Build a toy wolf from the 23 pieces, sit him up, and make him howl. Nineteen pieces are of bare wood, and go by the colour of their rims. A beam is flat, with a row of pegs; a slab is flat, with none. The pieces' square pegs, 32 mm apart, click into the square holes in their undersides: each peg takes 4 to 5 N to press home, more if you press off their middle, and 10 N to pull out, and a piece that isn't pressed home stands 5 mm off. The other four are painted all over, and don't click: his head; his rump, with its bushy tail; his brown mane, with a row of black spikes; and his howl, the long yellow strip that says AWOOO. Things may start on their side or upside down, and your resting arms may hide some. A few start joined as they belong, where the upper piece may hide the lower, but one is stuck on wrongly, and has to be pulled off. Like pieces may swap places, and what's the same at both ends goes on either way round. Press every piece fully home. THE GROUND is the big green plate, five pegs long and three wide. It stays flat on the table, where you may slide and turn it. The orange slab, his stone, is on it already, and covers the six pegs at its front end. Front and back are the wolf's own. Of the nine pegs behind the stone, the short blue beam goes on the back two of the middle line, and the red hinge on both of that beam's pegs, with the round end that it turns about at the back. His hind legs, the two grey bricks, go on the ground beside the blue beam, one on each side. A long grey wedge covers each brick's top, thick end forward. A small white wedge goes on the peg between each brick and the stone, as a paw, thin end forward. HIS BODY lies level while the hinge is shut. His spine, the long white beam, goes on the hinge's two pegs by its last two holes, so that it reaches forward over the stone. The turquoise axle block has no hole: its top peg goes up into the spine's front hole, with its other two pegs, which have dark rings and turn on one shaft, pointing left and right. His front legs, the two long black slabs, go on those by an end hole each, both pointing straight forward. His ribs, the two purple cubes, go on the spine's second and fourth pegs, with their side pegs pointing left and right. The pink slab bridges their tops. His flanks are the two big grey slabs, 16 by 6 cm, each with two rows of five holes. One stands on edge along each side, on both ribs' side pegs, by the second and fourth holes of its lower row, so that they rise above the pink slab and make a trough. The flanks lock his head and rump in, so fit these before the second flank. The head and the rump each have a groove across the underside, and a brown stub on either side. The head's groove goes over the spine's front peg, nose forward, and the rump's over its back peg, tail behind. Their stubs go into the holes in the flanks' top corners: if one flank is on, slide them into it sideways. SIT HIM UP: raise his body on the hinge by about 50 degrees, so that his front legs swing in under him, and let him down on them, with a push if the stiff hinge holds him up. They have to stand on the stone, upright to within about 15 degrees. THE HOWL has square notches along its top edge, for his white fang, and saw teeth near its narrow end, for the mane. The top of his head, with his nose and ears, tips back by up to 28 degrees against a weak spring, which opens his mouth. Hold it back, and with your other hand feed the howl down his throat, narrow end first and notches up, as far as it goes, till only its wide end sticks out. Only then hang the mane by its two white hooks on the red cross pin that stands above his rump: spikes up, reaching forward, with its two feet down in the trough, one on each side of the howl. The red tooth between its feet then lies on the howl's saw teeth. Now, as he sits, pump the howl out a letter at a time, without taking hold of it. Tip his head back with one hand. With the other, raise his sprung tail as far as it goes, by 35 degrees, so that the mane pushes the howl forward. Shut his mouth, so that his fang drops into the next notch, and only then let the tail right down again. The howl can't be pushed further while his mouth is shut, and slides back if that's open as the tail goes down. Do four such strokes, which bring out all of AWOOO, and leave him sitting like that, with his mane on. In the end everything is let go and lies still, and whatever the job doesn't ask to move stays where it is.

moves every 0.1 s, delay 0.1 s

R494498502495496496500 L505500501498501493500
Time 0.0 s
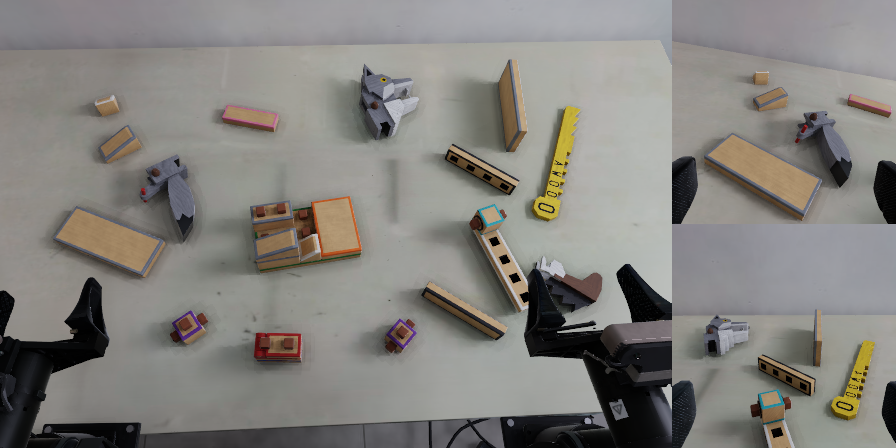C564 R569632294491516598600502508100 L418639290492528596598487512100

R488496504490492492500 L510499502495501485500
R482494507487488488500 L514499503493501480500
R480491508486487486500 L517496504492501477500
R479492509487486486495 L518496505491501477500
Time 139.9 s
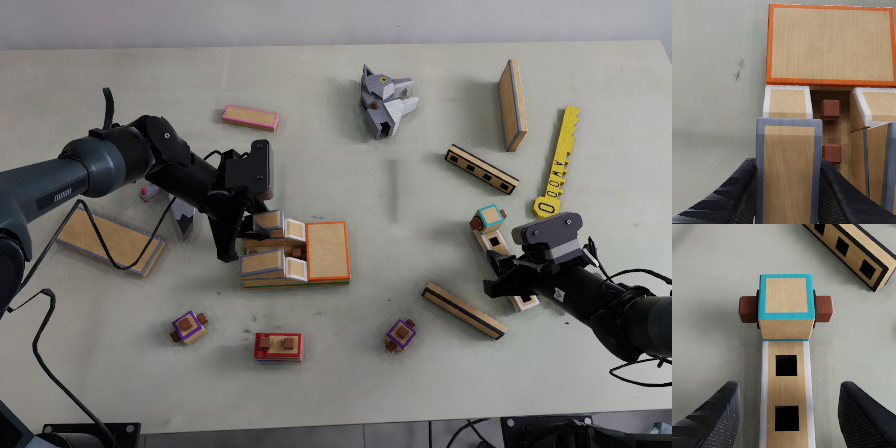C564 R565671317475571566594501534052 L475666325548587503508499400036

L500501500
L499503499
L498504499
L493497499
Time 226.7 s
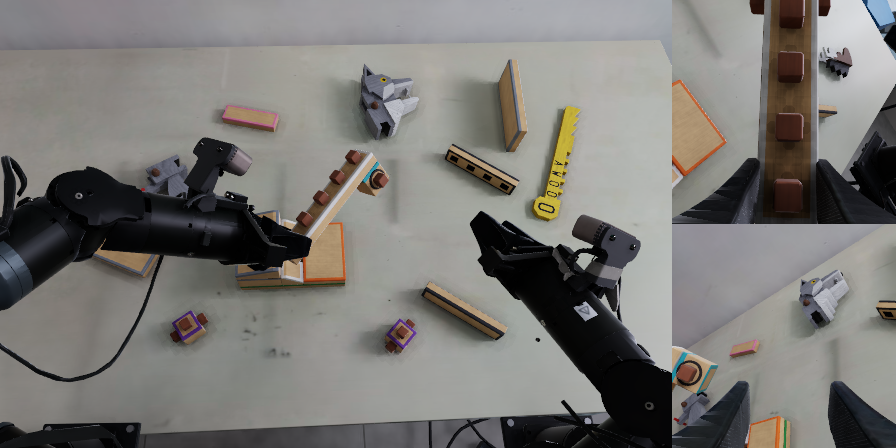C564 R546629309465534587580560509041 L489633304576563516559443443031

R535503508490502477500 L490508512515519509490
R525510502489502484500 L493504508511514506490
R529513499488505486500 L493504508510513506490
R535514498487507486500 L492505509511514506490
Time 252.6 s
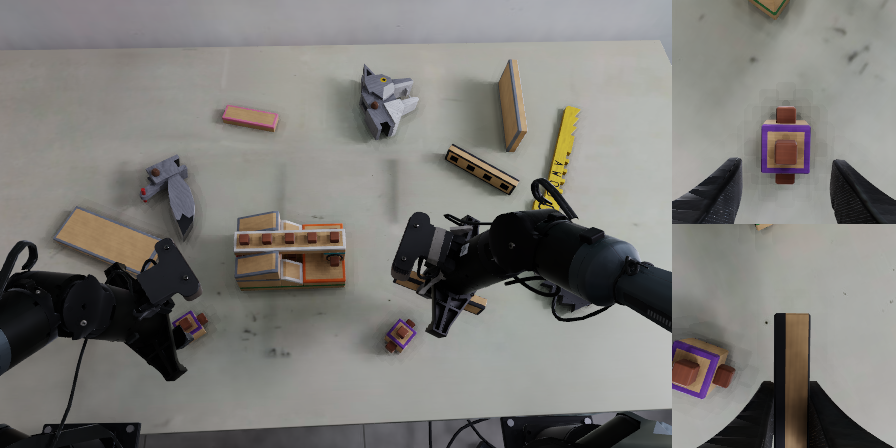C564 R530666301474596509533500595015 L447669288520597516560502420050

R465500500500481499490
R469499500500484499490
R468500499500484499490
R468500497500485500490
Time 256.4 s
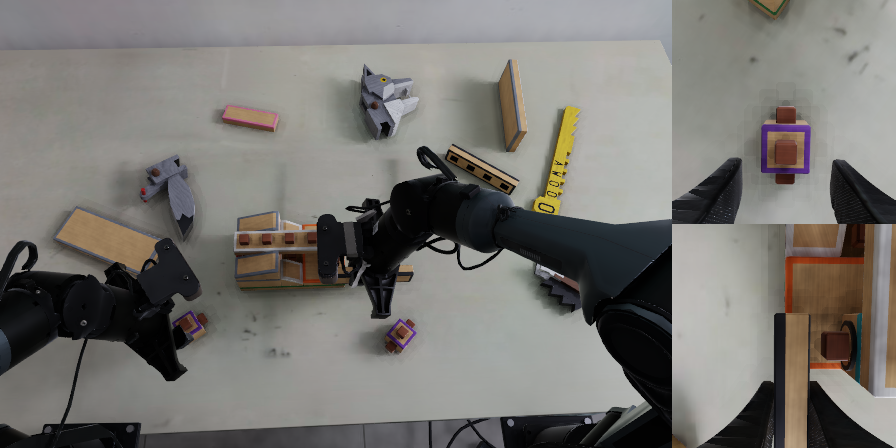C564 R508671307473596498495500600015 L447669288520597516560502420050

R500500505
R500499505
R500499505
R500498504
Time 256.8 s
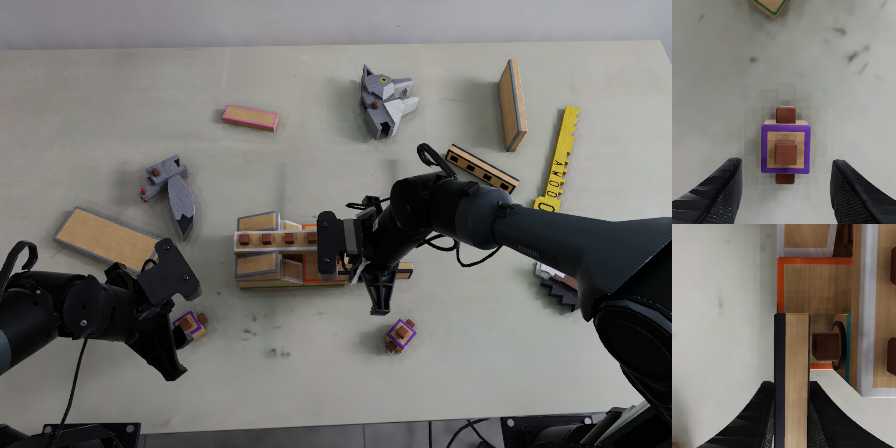C564 R508671308473596499496500600015 L447669288520597516560502420050

R500498504
R500499504
R500499504
R500499504
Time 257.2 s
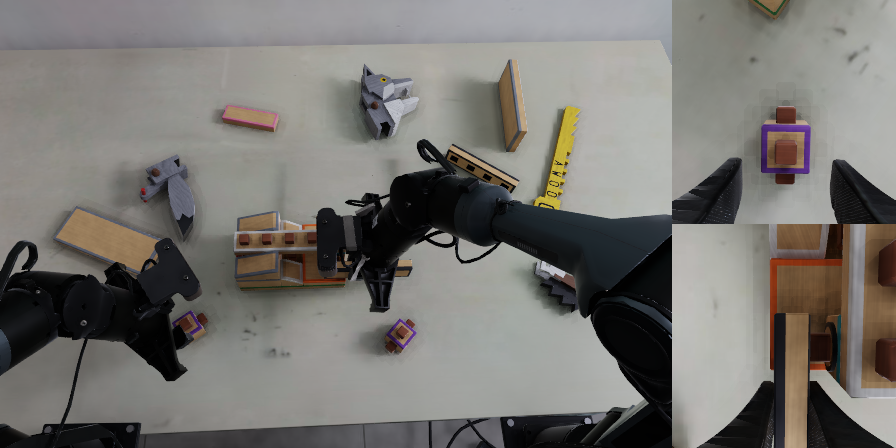C564 R508671309472596498496500600015 L447669288520597516560502420050

R500499505
R500499504
R500499504
R500499504
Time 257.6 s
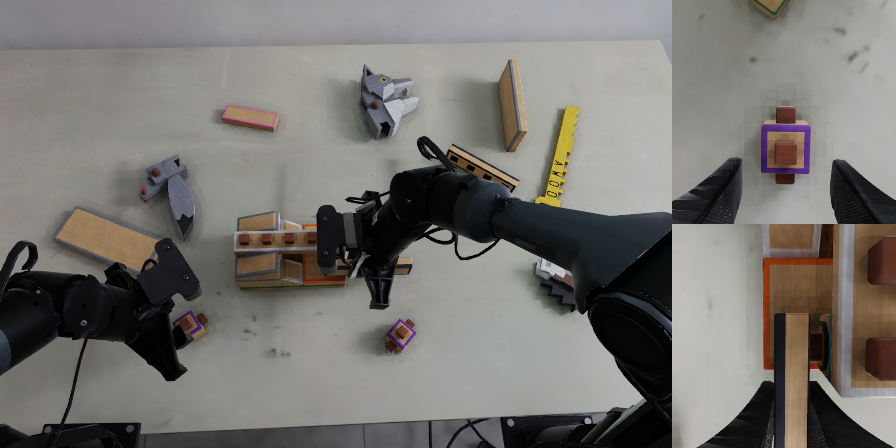C564 R508671310472596498496501600015 L447669288520597516560502420050

R500499503
R500499502
R500498502
R500499502
R500499502
R500499502
R500499502
R500499503
R500498502
R500499502
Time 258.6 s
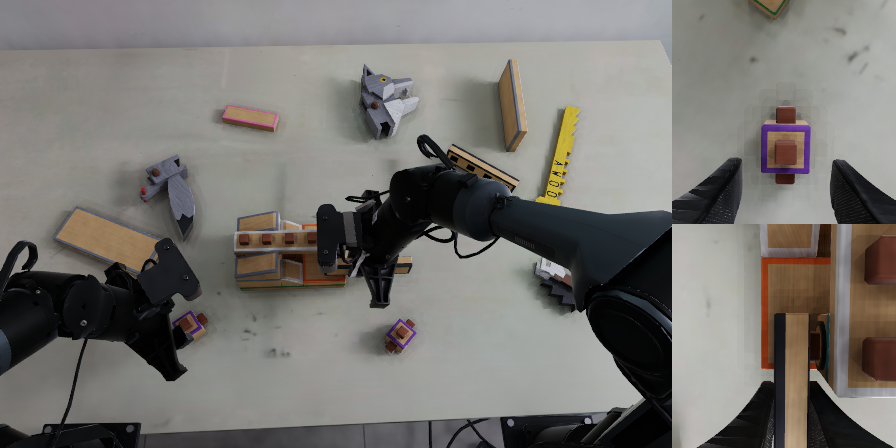C564 R508671310473596498496501600015 L447669288520597516560502420050

R500499502
R500499502
R500499502
R500499502
R500499502
hold
R500499501500500500514
R499498500500500500512
R505479500500500501509
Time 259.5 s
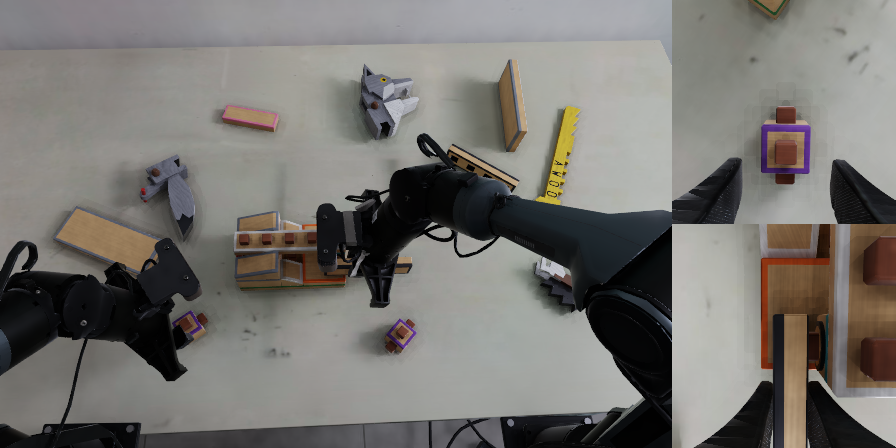C564 R508671311472596498496500600025 L447669288520597516560502420050

R512460499
R519459509500504500500
R522468520500507499500
R521481521499508499500
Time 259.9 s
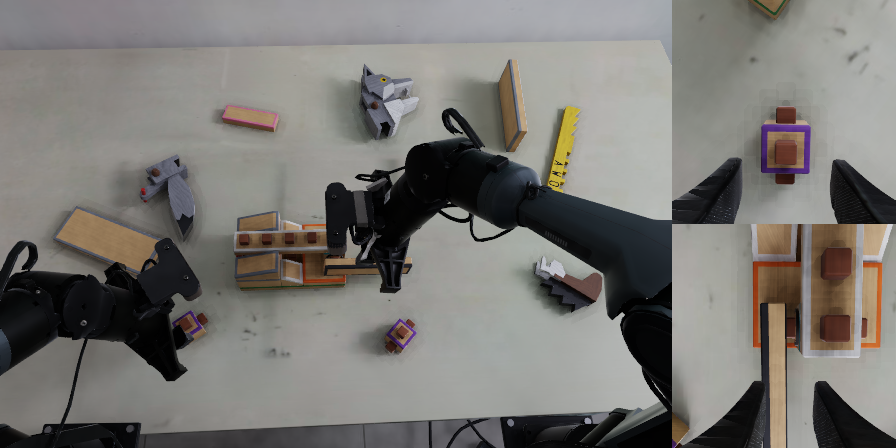C564 R511660314471596500497499600025 L447669288520597516560502420050

R522490524499510499508
R524495527498511499508
R524498527498511499500
R526501527498511499506
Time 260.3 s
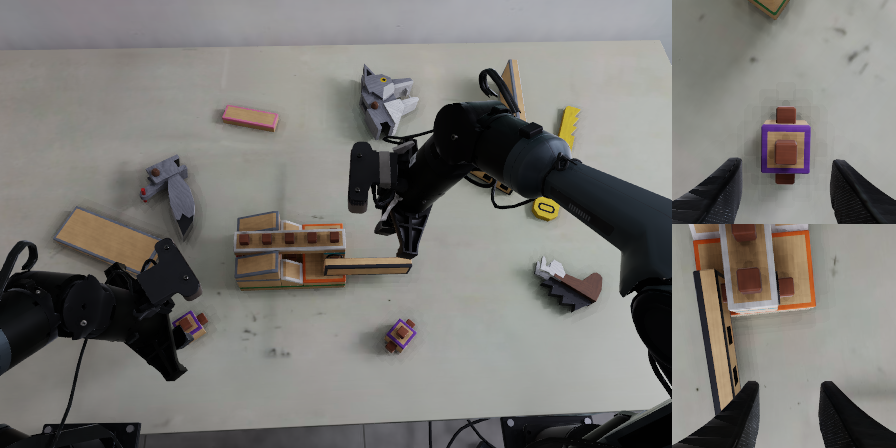C564 R518656324471596504508498600031 L447669288520597516560502420050

R528503527498511499505
R526503525498511499500
R528504525497511499500
R530504524497511499500
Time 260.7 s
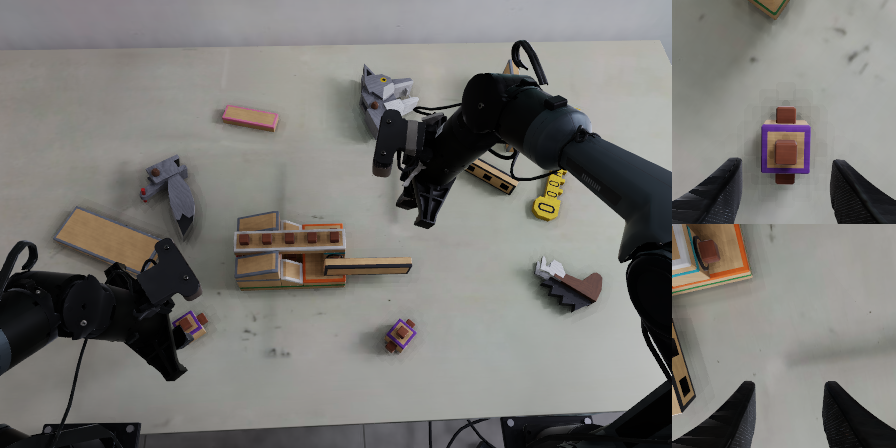C564 R528656335472596508521498598035 L447669288520597516560502420050

R529505522498511499500
R531505521498511499500
R532506521498511500500
R531506520498511500500
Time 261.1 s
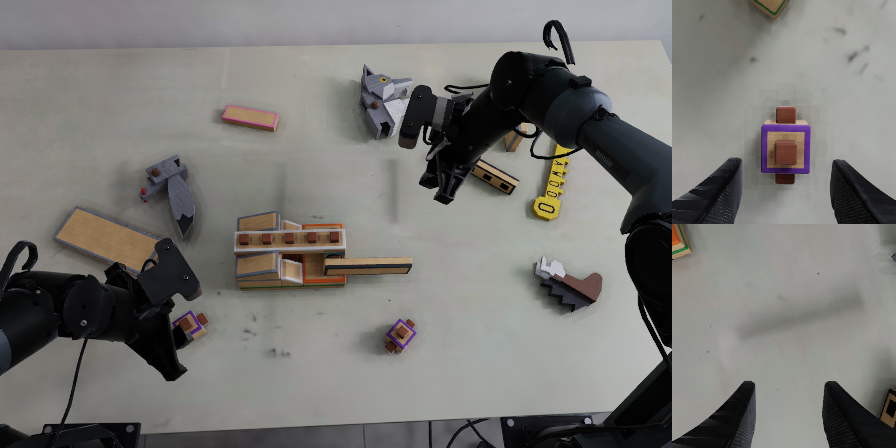C564 R537656343474596510532498595035 L447669288520597516560502420050

R533506519498511500500
R534506518497511500500
R533506516497510499500
R534508515498510499500
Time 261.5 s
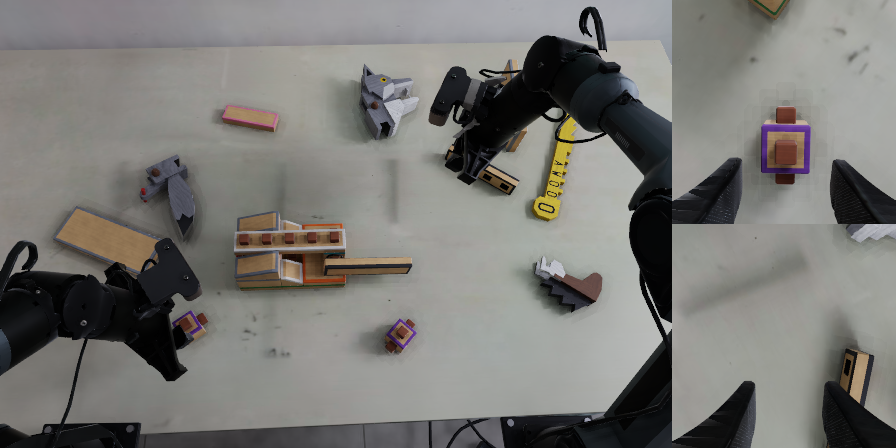C564 R548658351475596513543499590035 L447669288520597516560502420050

R532509513498510500500
R530508511498509500500
R522507507498507500500
R512511504498505500500
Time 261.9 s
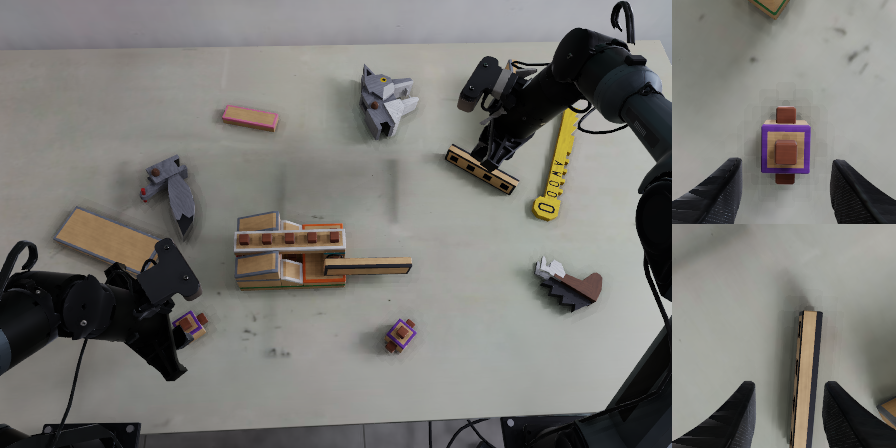C564 R559660357477596515552499585035 L447669288520597516560502420050

R505515502498503500500
R502516502498503500500
R501514503
R502512504
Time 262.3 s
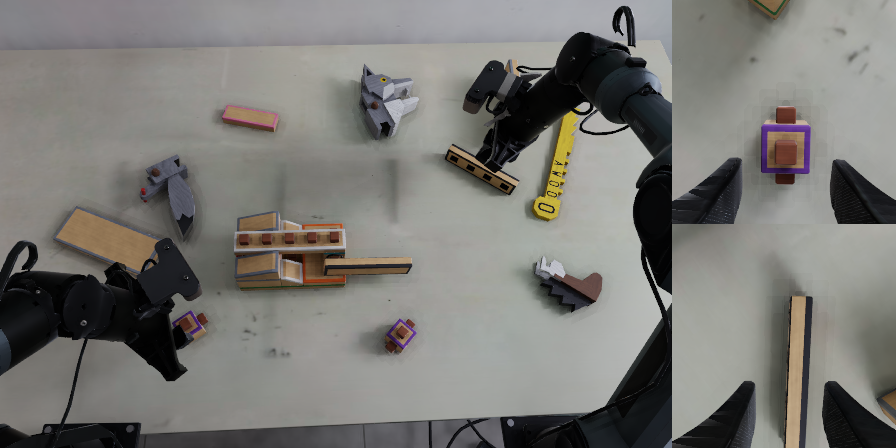C564 R561663357478597513554501584035 L447669288520597516560502420050

R502511504
R502510504
R501510504501502500500
R500509503
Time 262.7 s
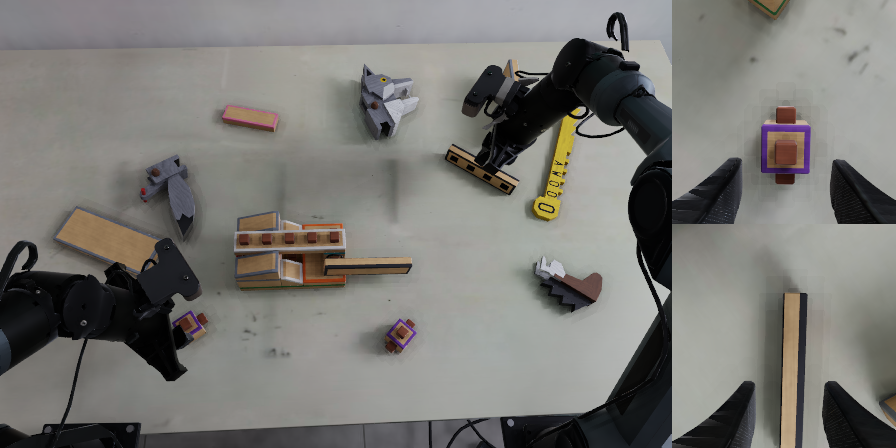C564 R562667358478597513555501583035 L447669288520597516560502420050

R500506502
R499505500
R499504499
R499504499
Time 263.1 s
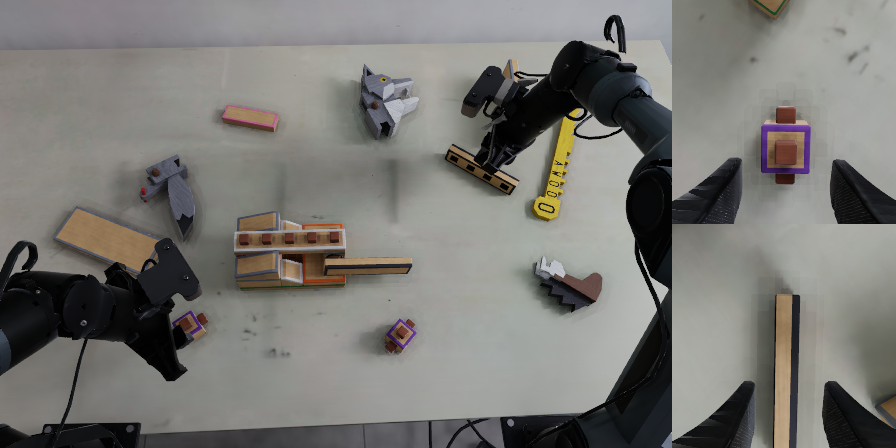C564 R562668359479597514556500583035 L447669288520597516560502420050

R499504499
R499504499
R499503498
R499503498
R499503498
R499503498
R499503498
R499503498
R499503498
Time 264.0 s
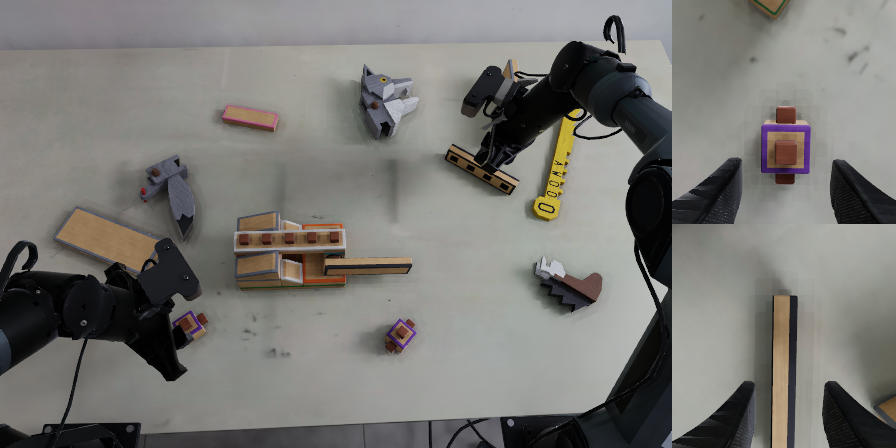C564 R562668359479597515556500583035 L447669288520597516560501420050

R499502498
R499501499
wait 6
R496509500
R494515501
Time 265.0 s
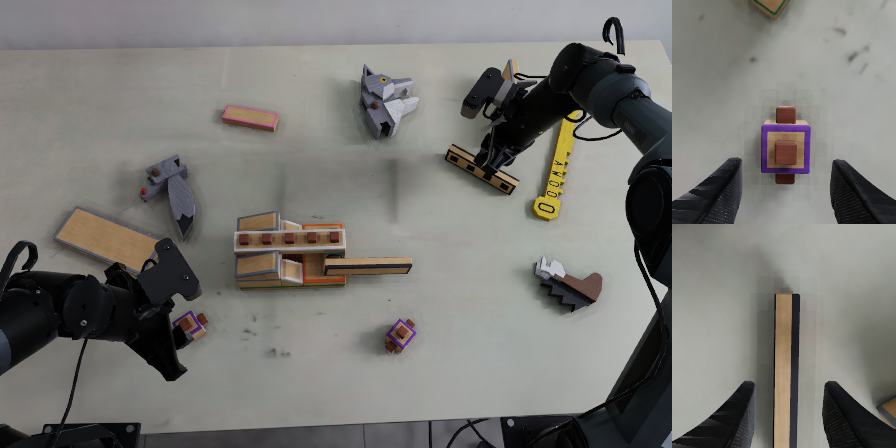C564 R562669359479597514556500583035 L447669288520597516560501420050

R494518502
R495513502
R494510502
R493508502
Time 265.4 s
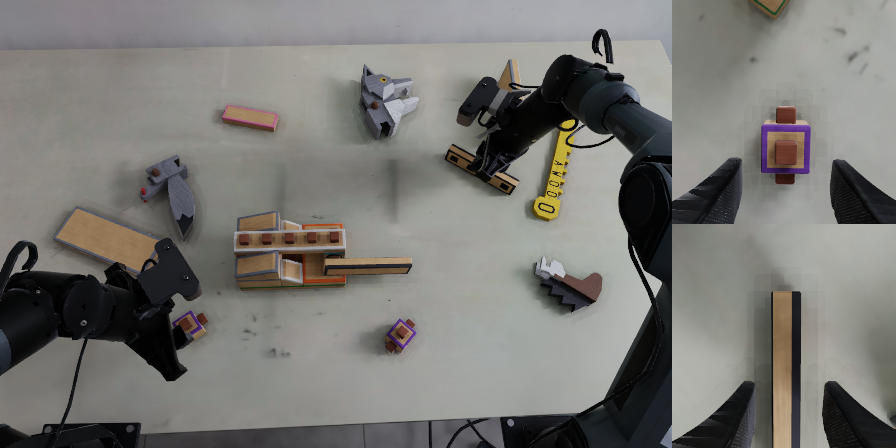C564 R562674359479597514557501582035 L447669288520597516560501420050

R493509502
R494508502
R495507501
R494507501
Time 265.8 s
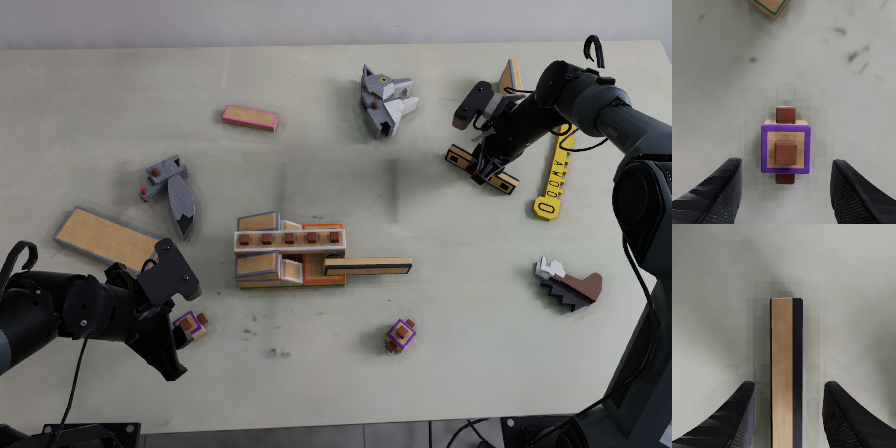C564 R561677360479597514557501582035 L447669288520597516560501420050

R494507501500500500500
R495504501
R496502501
R496500500500499500464
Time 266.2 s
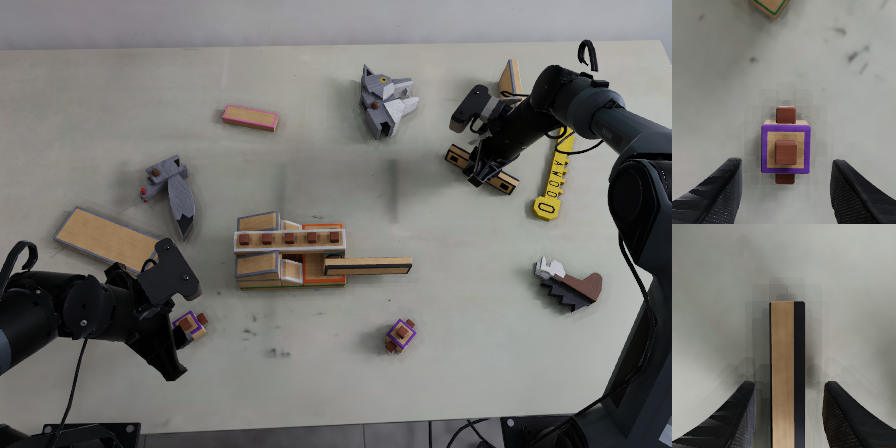C564 R561679360479597514558501582035 L447669288520597516560501420050

R496499501500499500464
R496499501500499500479
R496499501501499500485
R496499501500499500485
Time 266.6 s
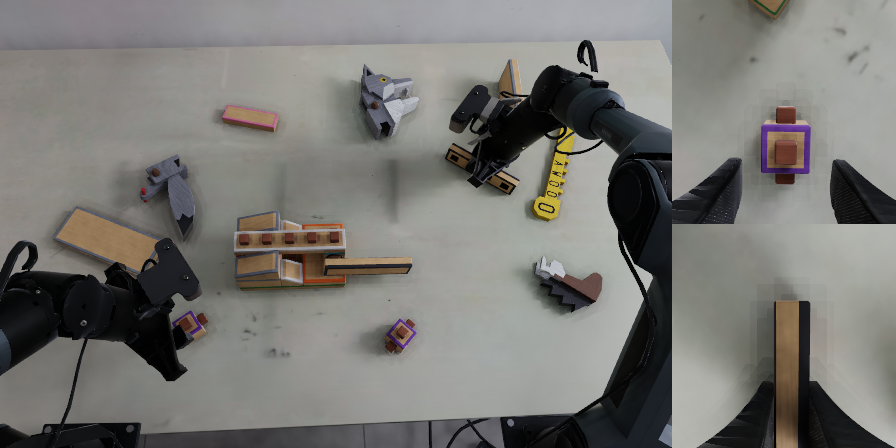C564 R561679360479597514558501582015 L447669288520597516560501420050

R496499501500499500485
R496499501
R496499501
R496499501
R496499501
R496499501
R497499501
R498499500
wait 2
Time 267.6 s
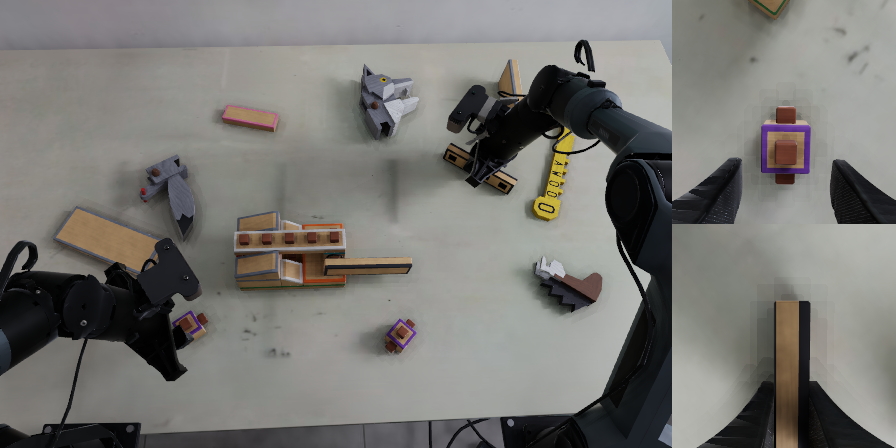C564 R560679360479597514557501582015 L447669288520597516560501420050

hold
R498477500501499500490
R497455499
R483457496501494501490
R471467494502490500490
R464482491501487500490
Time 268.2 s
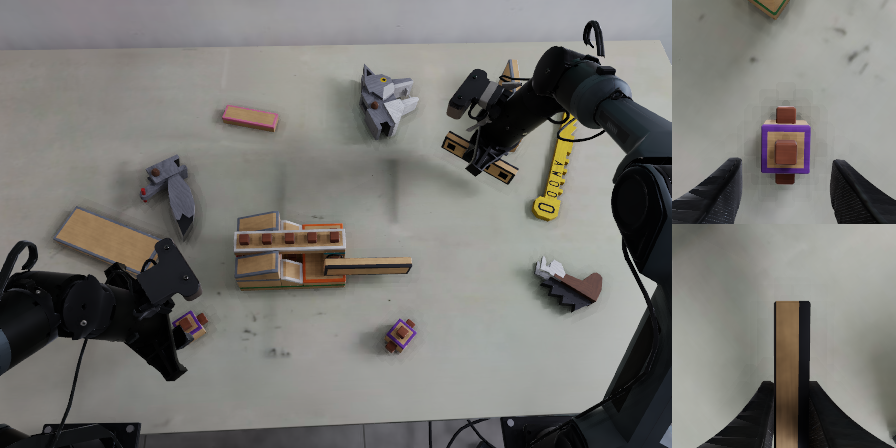C564 R556670360477596514556501583015 L447669288520597516560501420050

R461490488500485499490
R462492487501484500490
R463492488502485500490
R463493486502485500490
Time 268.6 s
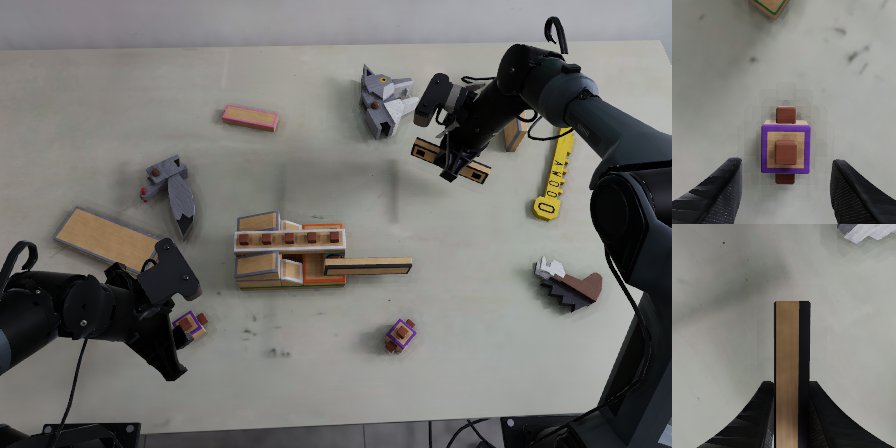C564 R543668356475596509542502591015 L447669288520597516560501420050

R462494484501485501490
R462495482501485501490
R463497479501485501490
R464498477500485501490
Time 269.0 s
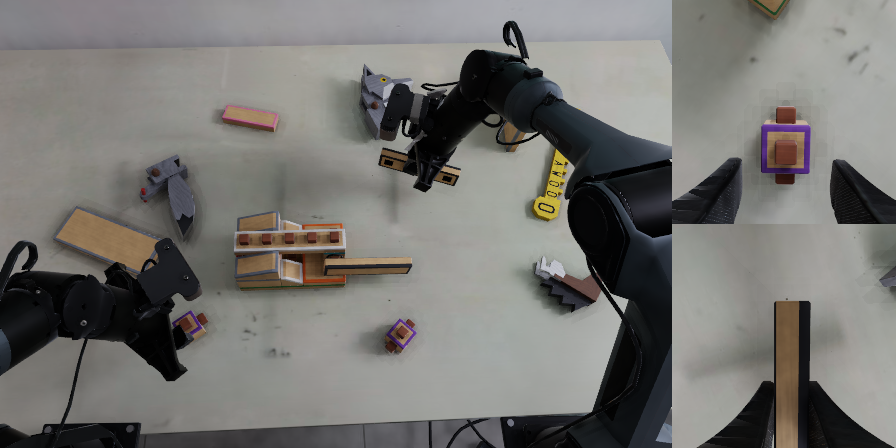C564 R529668352473596506527501596015 L447669288520597516560501420050

R465498477501485501490
R466498476501485501490
R468498475501486501490
R471498476501487501490
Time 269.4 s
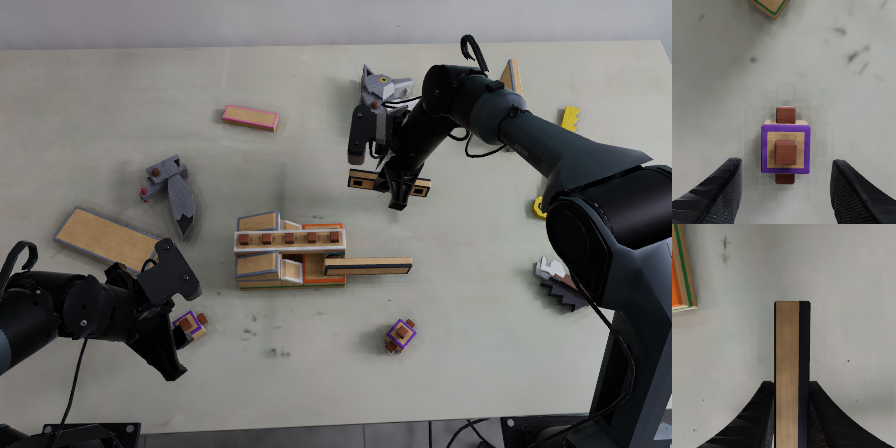C564 R517669344472596501510502599015 L447669288520597516560501420050

R480497483501490501490
R487498485501494501490
R493499485502496501490
R495500485502497501490
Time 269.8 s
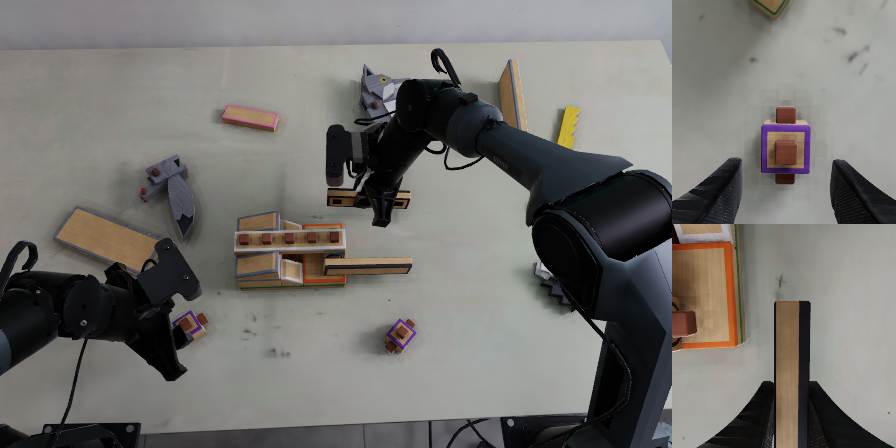C564 R510669337471596497500503600015 L447669288520597516560501420050

R496499488502497501490
R497498491502498501490
R498497493502498501490
R498497493502498501490
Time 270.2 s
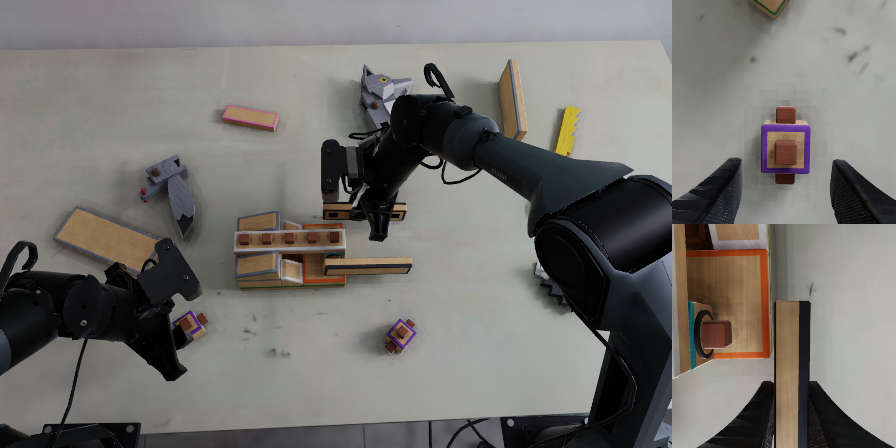C564 R509671332471596496498503600015 L447669288520597516560501420050

R498498493502498501490
R498498493502498501490
R498498495
R499497498
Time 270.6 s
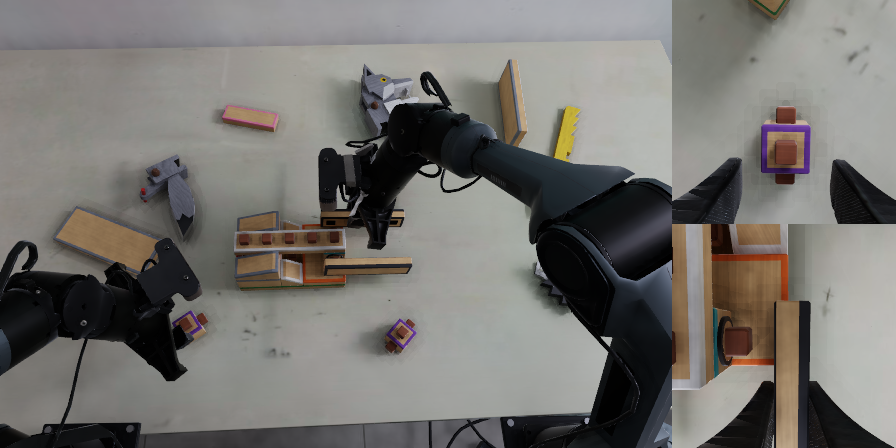C564 R508671330471596496497503600015 L447669288520597516560501420050

R500496499
R501496500
R501497500
R501496500
R501496500
R501497500
R501496500
R501496500
R501496500
R501496500
R501496500
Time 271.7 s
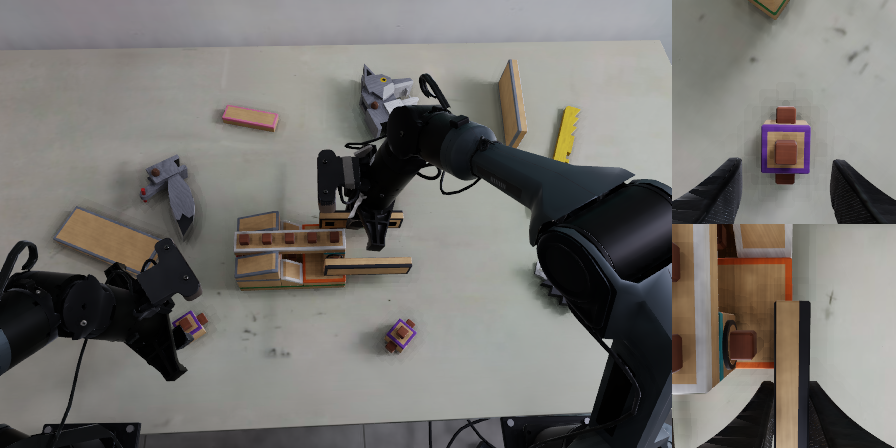C564 R507671329471596496496503600015 L447669288520597516560501420050

R501497501
hold
hold
hold
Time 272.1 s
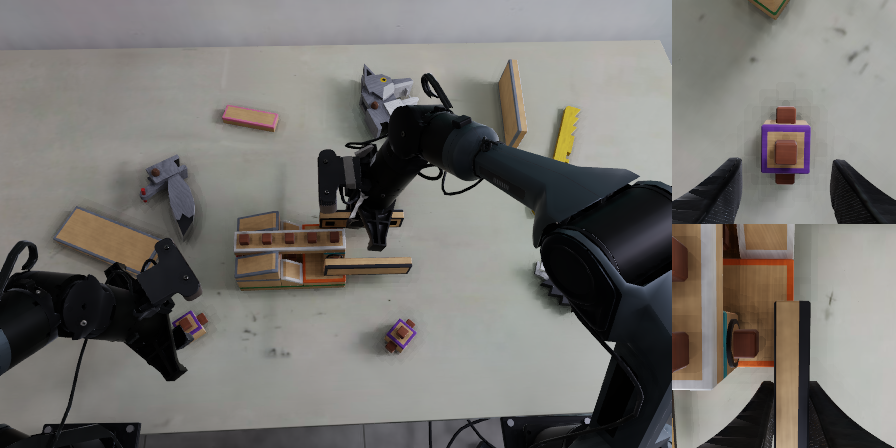C564 R507670329471596497496502600015 L447669288520597516560501420050

R502501500
R503503500501500499490
R504505500
R504505501501500498490
R503503501
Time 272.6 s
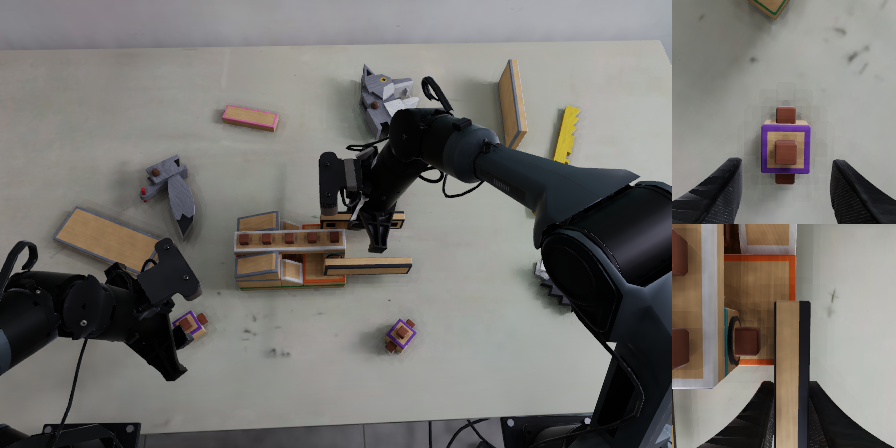C564 R508671329471596498496501600015 L447669288520597516560501420050

R503503501
R503502500
R503502500
R503502499
R503502498
R502502497
R502502496
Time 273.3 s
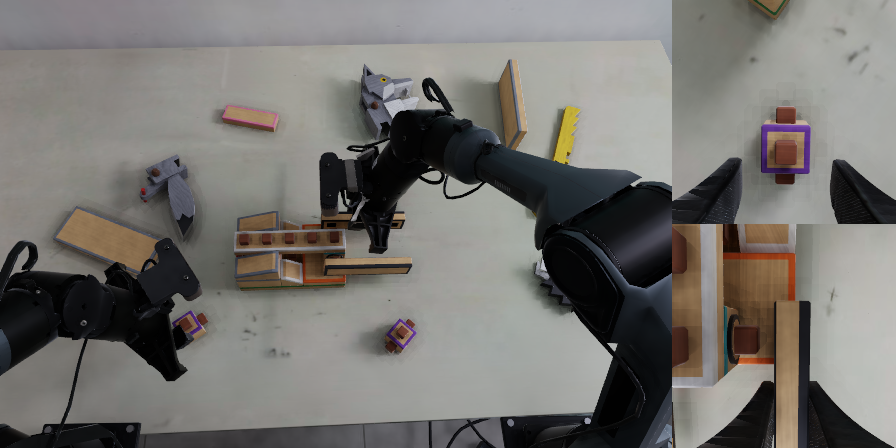C564 R508671329471596498496501600015 L447669288520597516560501420050

R502502496
R502501496
R502501496
R502501496
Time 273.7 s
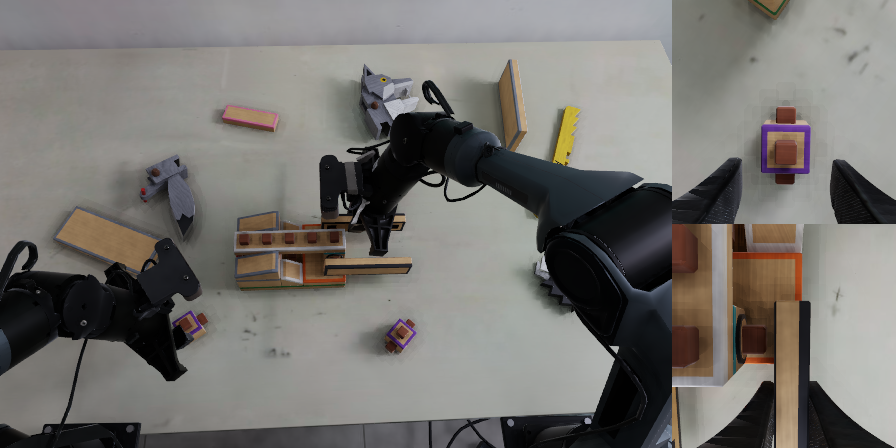C564 R508671328471596498496501600015 L447669288520597516560501420050

R502501496
R502501496
R502501496
R502501496
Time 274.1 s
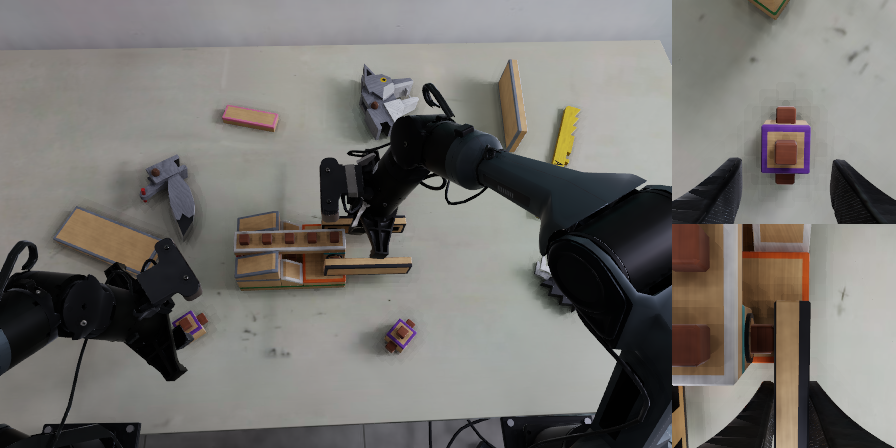C564 R508671327471596499496500600015 L447669288520597516560501420050

R502501495
R502502495
R502502495
R502502494
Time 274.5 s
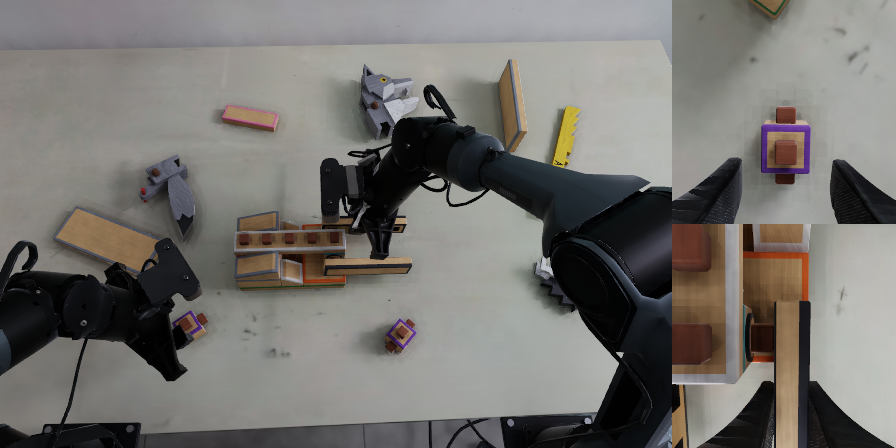C564 R508671327471596500496499600015 L447669288520597516560501420050

R501502494
R501502495
R501502495
R502502495
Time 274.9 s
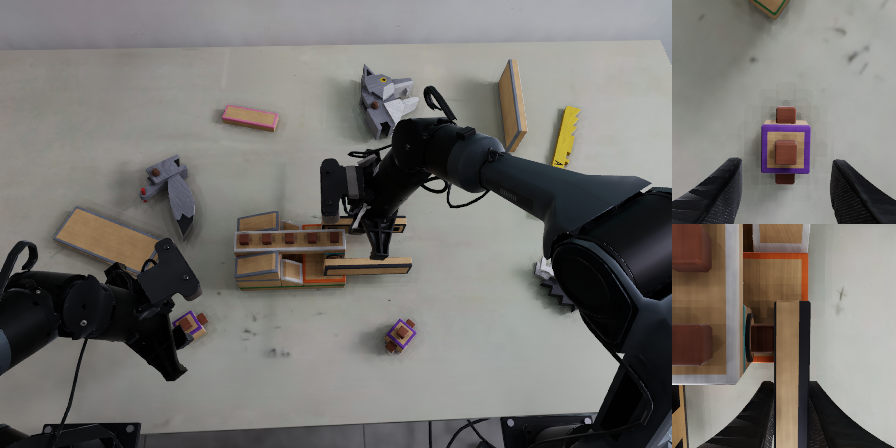C564 R508671327471596500496499600015 L447669288520597516560501420050

R502502495
R501502495
R502502495
R501502495
R501502495
R502502495
R502502496
R501502495
R501502495
R502502495
R502502495
R501502495
R501503495
R502503495
R502502496
R502502495
R502502495
R501503496
R501503495
R502502495
R502502496
R501501501499500499490
R501499506500501500490
R502500507
R503502509499500499490
R503504506
R505505503498500498490
R504504499498500498490
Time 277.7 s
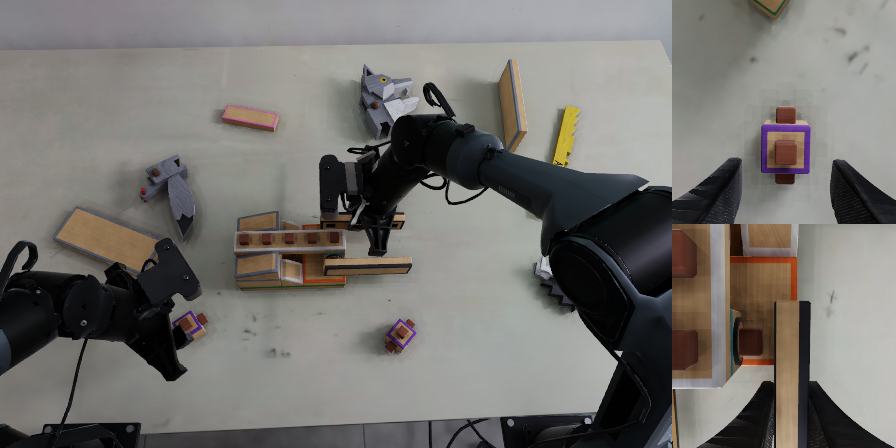C564 R508671328470595501496498600015 L447669288520597516560501420050

R503503496498499498490
R503503495
R504503494
R504504493
R504503493
R503502493
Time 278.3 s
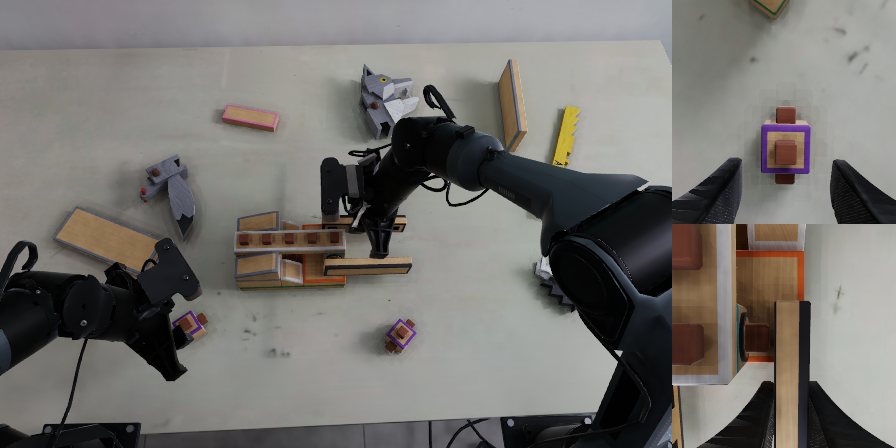C564 R508671327471596500496499600015 L447669288520597516560501420050

R502502492
R502502493
R502502495
R502502497
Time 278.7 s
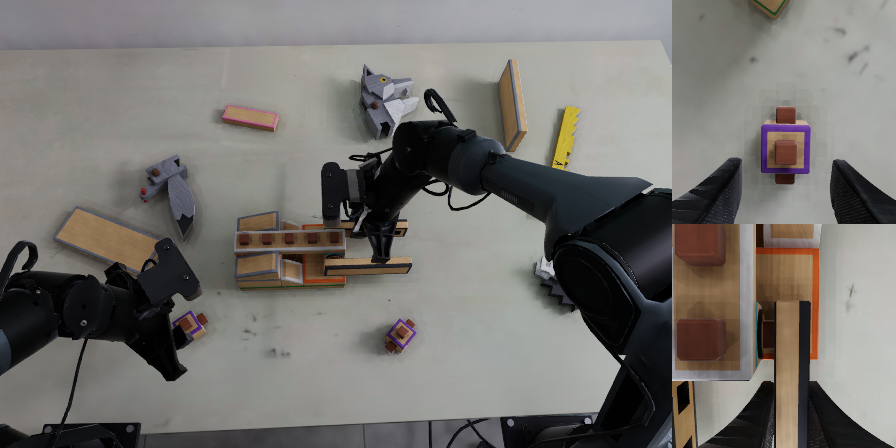C564 R509671326471596499496500600015 L447669288520597516560501420050

R501502497
R502502497
R502501497
R502502497
R502502497
R502502497
R502502497
R502502497
R501501497
R501501498
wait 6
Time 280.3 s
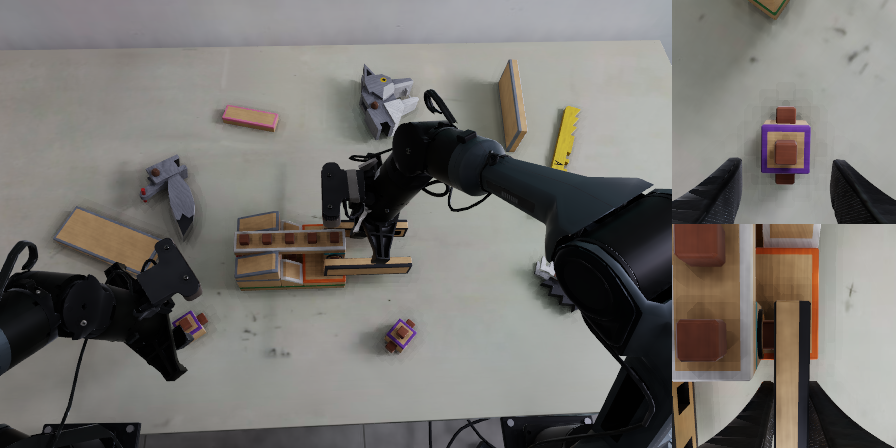C564 R509671326471596499496499600015 L447669288520597516560501420050

R501500500500500500514
R501499501500501500512
R508477501500501501509
R514454502
